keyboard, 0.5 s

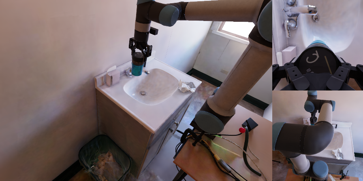R 62 397 737, 2 100 -1, 75 -2 -66, 72. Camera 626, 8 65 75, 99 -12 0

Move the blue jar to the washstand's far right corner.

> d9 r13 w14 x40
